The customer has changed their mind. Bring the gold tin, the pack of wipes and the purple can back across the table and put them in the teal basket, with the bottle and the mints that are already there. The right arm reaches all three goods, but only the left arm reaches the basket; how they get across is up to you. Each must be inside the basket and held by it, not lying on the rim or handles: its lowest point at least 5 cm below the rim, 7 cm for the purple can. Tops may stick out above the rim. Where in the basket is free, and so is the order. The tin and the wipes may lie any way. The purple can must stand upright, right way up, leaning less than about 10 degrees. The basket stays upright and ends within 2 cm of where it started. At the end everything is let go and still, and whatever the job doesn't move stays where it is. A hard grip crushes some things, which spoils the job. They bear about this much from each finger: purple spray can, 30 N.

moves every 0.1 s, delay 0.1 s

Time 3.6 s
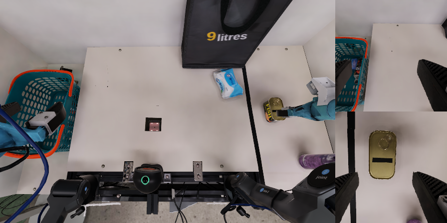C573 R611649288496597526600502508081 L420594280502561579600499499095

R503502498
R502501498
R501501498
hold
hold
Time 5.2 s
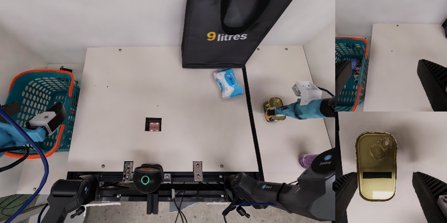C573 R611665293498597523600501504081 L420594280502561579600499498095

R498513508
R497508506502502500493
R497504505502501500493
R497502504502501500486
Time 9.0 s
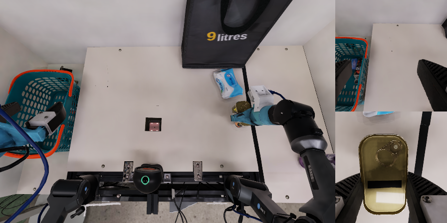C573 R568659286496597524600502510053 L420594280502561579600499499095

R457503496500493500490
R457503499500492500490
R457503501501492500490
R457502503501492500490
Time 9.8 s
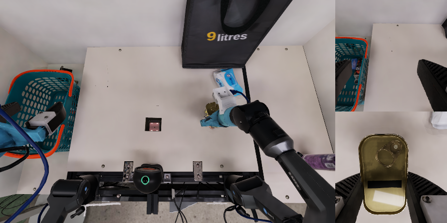C573 R540658285492597523597502526053 L420594280502561579600499499095

R458503516500496500490
R458503516
R459504517500498499490
R459503517
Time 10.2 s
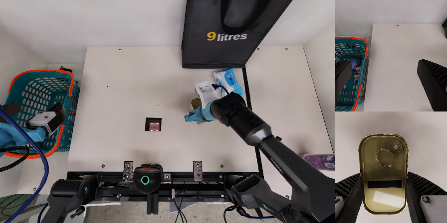C573 R526658290491597523595502530053 L420594280502561579600499499095

R459503516
R460504515
R460504515499500499490
R460504515499501499490
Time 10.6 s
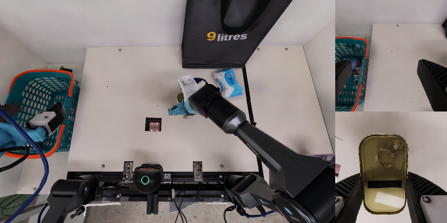C573 R513657295491597524595502530053 L420594280502561579600499499095

R460504515
R460505515500502499490
R461505514500502499490
R474506509
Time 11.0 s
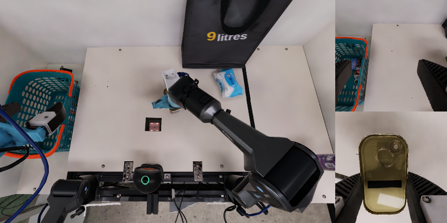C573 R499657301491597524596502528053 L420594280502561579600499499095

R479511508499501498490
R482516507499501498490
R482518507
R487515505
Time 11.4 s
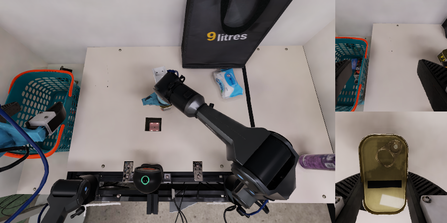C573 R492659304492597524597502526053 L420594280502561579600499499095

R491515502
R494515502
R495516502501500499490
R496516502
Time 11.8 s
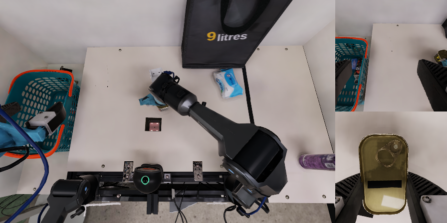C573 R489662304493597523597501525053 L420594280502561579600499499095

R496516501
R497517501
R497517500
R498515500
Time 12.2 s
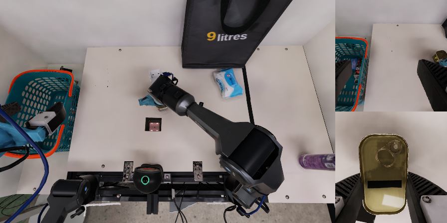C573 R488665305493597524597501524053 L420594280502561579600499499095

R498512500
R498510500
R498508500
R499507499
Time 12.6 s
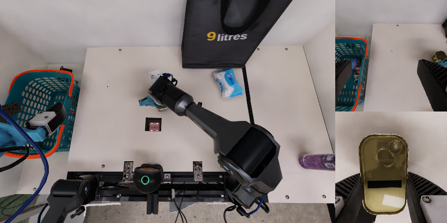C573 R488667305493597524597501524053 L420594280502561579600499499095

R499507499
R499507499
R499506499
R499505499
R500502500
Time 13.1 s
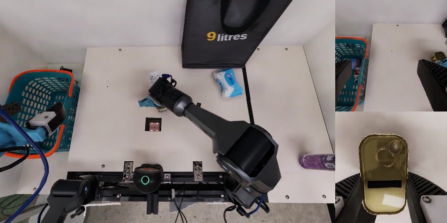C573 R488668305493597524597501525053 L420594280502561579600499499095

hold
hold
R500501500500500500516
R500501500500500500516
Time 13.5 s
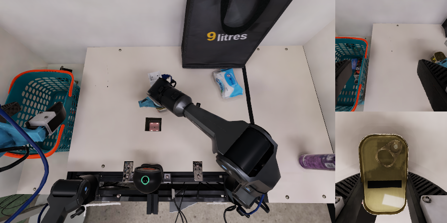C573 R488668305493597524597500525054 L420594280502561579600499499095

R500501500500500500512
R501501499
R502501498
R501501499
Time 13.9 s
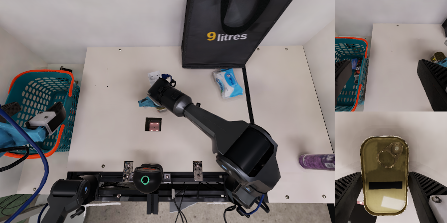C573 R488668305493597525597501525067 L420594280502561579600499499095

R501501499
R502490496 L508506503498501499500
R503479493 L516513506496502498500
R504465490 L522519509495502496500
R504455489 L523522512493501496500
R502461491 L519518510495500497500
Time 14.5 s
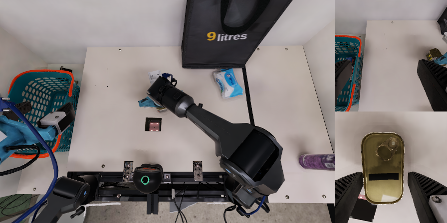C573 R489663304494597524597500525067 L425598281506564576600497495095

R511468494 L522517512495500497500
R521474496499499501500 L525518513495500497500
R531482501500498501505 L529521515494500496500
R539490505500498501505 L531524515493500496500
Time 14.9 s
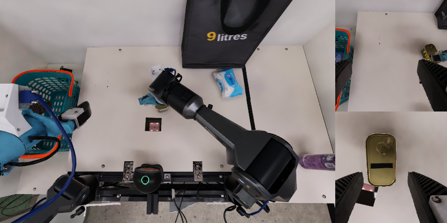C573 R492652303493596526597500525068 L433605284509570571600493494095

R542498507500498501505 L532524515493500496495
R539501509501498502500 L532524514493500497495
R537500511502498502500 L532523514493499497500
R536499511503498502500 L532523514493498497500
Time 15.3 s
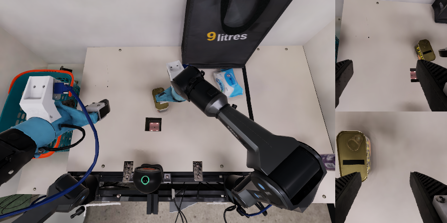C573 R506652305493596525597500526074 L442613288511576564599489495091

R537498511503498502505 L532523514493498498500
R537498511503498502505 L532522514493497498500
R537499512502499502506 L533521515494497498491
R537499512502499502500 L534519515494496497491
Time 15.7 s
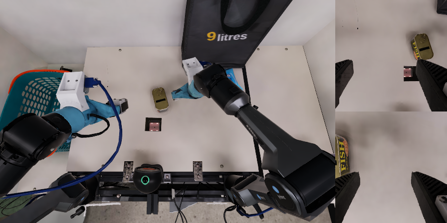C573 R519652309492596528596500527079 L452623292510582556599488499089

R537499511503499502500 L534518515494496497494
R537498511503499502500 L534518515494496497500
R537498511503499502505 L535519515494495497500
R537498512503499502505 L536520514493495497500
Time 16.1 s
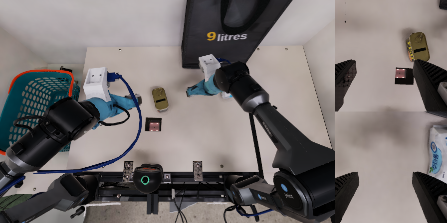C573 R532652312491595529596501527082 L461630297508587549599488504082

R537498512503499502505 L537520513493495497500
R537498512504499502500 L537520512492494497500
R537498512504499502509 L537520511492494497500
R537498512504499501508 L535521511492494498500
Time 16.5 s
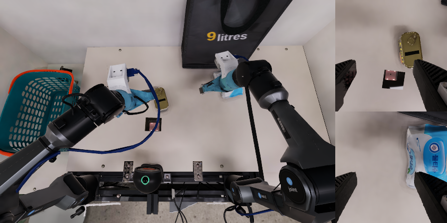C573 R545653316490594531596501527089 L471638302506590542599488511082

R524498508503499501505 L524514506494495499500
R521498508503499501500 L521513504495495499500
R519499509 L520511503495495499500
R520499509 L520512504495496499500
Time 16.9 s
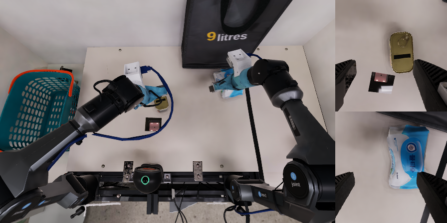C573 R555652318490594534596501527094 L479644305505593537598488517082

R515500509 L516509502495497499500
R512500508 L513507501496497499500
R510500507501499501500 L512506500496497499500
R510500506 L511505500497497499500
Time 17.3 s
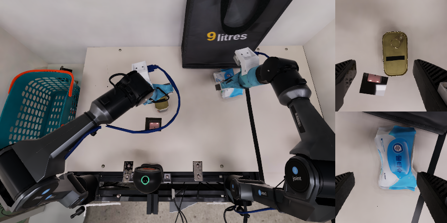C573 R561652320490593535596500528094 L484648307504594533597489521082

R509500506 L511505499497497500500
R508500506501499501500 L510504499497498500500
R507500505 L510504499497498500500
R507500504 L509504499497498499500
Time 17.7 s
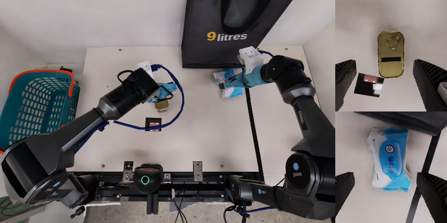C573 R564652321490593535596500528094 L486650308503595531597490523082

R505500504 L508503499
R503500504 L506501498
R500501503 L504500498
R499501502 L503499497
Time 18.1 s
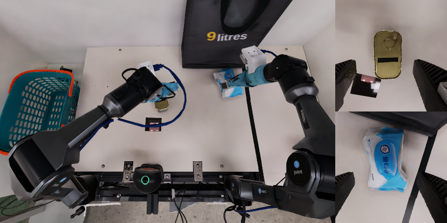C573 R566652322490593536596500528094 L487651308503595530597490524082

L503499497
L503499497
L502500498
hold
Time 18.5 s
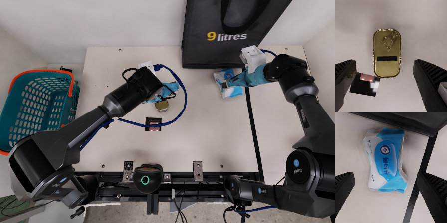C573 R565652322489593536596500529094 L488650308503596529596489525082

hold
hold
hold
R499508503 L502508502497500503500
R498516506 L504515504494500506500
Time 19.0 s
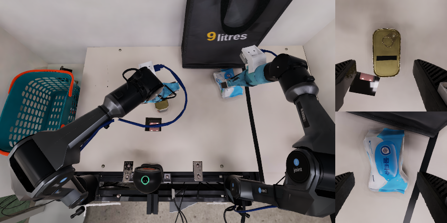C573 R565653322488593535596501529094 L488651308503596528596490525082

R496525510501499500500 L503524506493501507500
R495531512 L501530506493501506500
R494532512 L499531506495501505500
R494530512 L498529506496501504500
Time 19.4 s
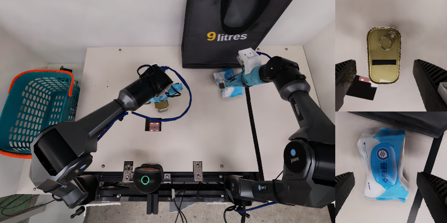C573 R565660325488593535596501529094 L490659309497598521597498525082

R495525510 L497524507498501502500
R496521509 L498520509
R496516506 L498514509
R497512505 L497512507
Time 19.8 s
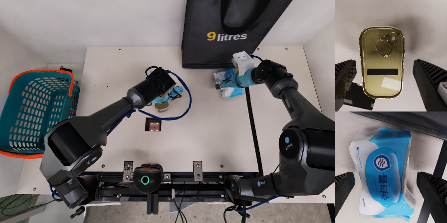C573 R564668328488593535596502529094 L490667310494598519597501525082

R497508502 L496509505500500500493
R497505501 L497506503500500500493
R498503500501500500493 L497504503500500500486
R498502500501500500493 L497503503500500500486
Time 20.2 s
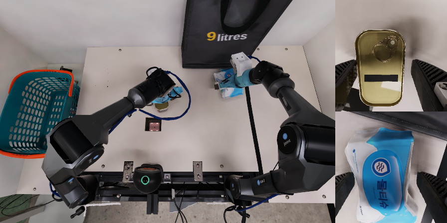C573 R564670329488593536596502529094 L490669310494598518597501525074

R498502500501500500486 L497503503500500500486
R498503500500500500486 L497503503501500500486
R499494499500500500486 L497494502501500500486
R498486498500499500486 L498484501500501500486
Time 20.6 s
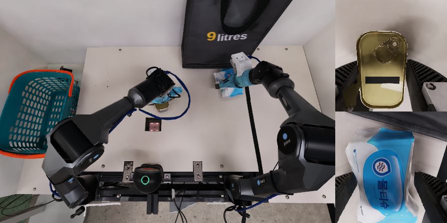C573 R564670329488592536596502529086 L489669311494598518597501525055

R498477498500500500486 L499474501502501499486
R499468498500500500493 L500466501503500498493
R500470502501500499493 L500470502504500497493
R502475505503500499493 L501475503503500497493
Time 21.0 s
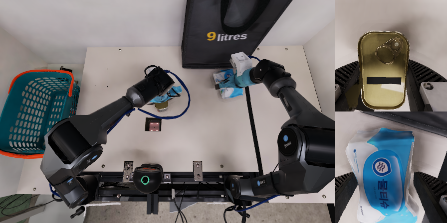C573 R563667327486593533596504529085 L489666310494598518597501525053

R502483505503500499490 L502482503503500498490
R502486503503500499490 L501487502
R502486504503500499490 L501487503
R502486504503500499490 L501487503
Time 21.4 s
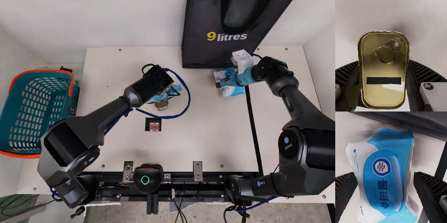C573 R563665328487593534596503529085 L489664310495598519597500525053

R502489504 L501489502
R501492503 L501492502
R501496501 L501496501
hold
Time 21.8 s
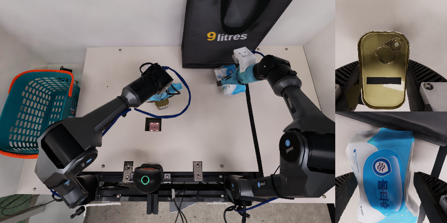C573 R563662329487592536595502530085 L489661311496598520597498525053

hold
hold
hold
hold
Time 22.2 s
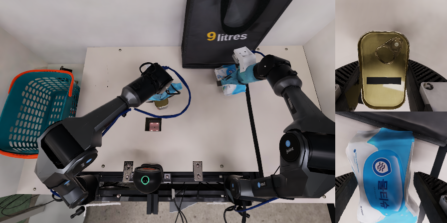C573 R563662329487592536595502530085 L489661311496598520597499525053

hold
R492500499 L488498500500498500490
R485500498 L477497499500496500490
R477500496 L465496498500494500490
R472501494 L459497499500493500490
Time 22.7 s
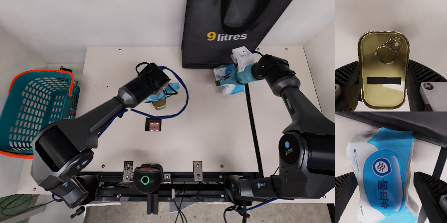C573 R560661329487593536595502530085 L485660310495598520596499527053

R471502494 L457497500500492500490
R471502495 L457497499500492500490
R471501496 L457497499500491500490
R471501496 L458497498500491500490
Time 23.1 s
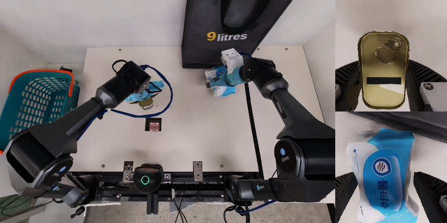C573 R551661326487593535595502530085 L471657309493598519593500536053

R471500496 L458497498500490500490
R471501496 L458497498500490500490
R471501495501500500490 L458497498500490500490
R471501495 L457497498500489500490
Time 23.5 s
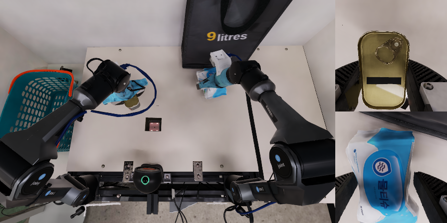C573 R541661325488593535595501530085 L457655308491598518589500546053

R471501496 L457498498500489500490
R471500496 L457498498500489500490
R471500497501499500490 L457498497499488500490
R471500497 L457498497499488500490
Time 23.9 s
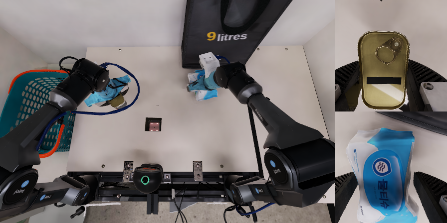C573 R530661322488593535595501531085 L441652308488598517581499559053

R470500498 L457498496499488500490
R470501498 L457498494498488500490
R470503497 L457498493498487500490
R471505496 L458498493498487500490
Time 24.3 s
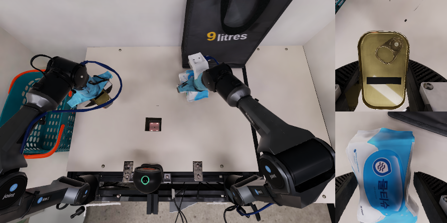C573 R521659321487592537595501531085 L428650308486598517573498569053

R472506495 L458499492498486500490
R472506495 L459499493498486500490
R471505495499501500490 L459499493498486500490
R471505495 L458499493499487500490
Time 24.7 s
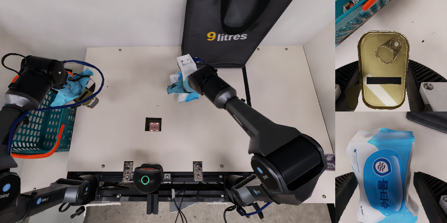C573 R511659319487592537595501531085 L414648306484598514561499580053

R471505495 L458497495500487500490
R471505495 L458496496501487500490
R471505495 L458496497502487500490
R472505495 L458496497502487500490
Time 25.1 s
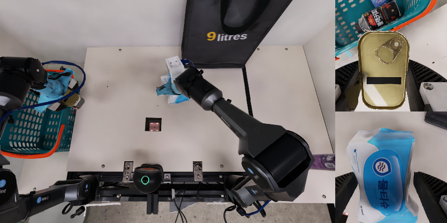C573 R501659318487592537595502531085 L400647304481598512547499588053

R472505495 L458497498502487500490
R472506495499501499490 L458497499502488500490
R472505496 L458499499501488500490
R472505496499502499490 L458501499501489500490
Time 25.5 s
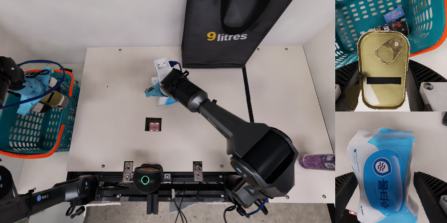C573 R491658316486592537595502530085 L385644303479597512534496594053

R472505495 L459502499501489499490
R472505495499502498490 L459503499500489499490
R472506495 L459504500501490500490
R472506495499502498490 L460506500500490499490
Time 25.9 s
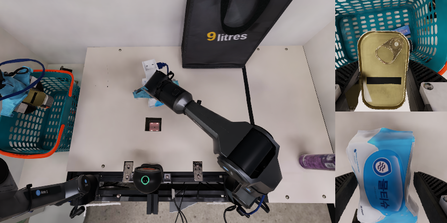C573 R481658314487592537596502528085 L371644302476597510521495598053

R473509495 L461512499499491498490
R474512495499502498490 L462517500498491497490
R478520497 L469528500496493495490
R483527498499502498490 L476535501495495494490
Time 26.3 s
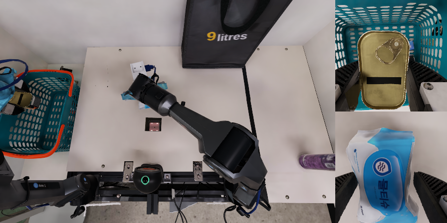C573 R472659312488592537596502527085 L357646300475597506510496599053

R490531499 L486542502495497494490
R494533501 L492545504497499496490
R497523502 L495546505
R499515502 L497548505
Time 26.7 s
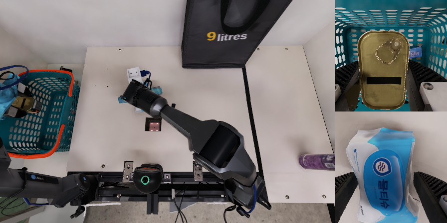C573 R468667312489593536597502525085 L352658300479598500507502600053

R500510501 L498550503
R500507501 L498550502
R500507501 L499536501
R501507501 L498532500
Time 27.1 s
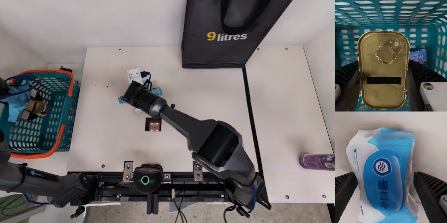C573 R468668312489593536597502524085 L351672301480598500508501600053

R501507500 L498529500
R501505499 L498530500
R501503499 L499525499
L499522498
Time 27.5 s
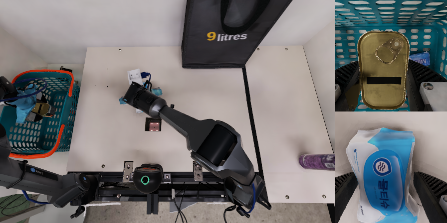C573 R468670312490593536597501525085 L351680302480598501508501600053

L499519498
L499519498
L500518498
L501518497
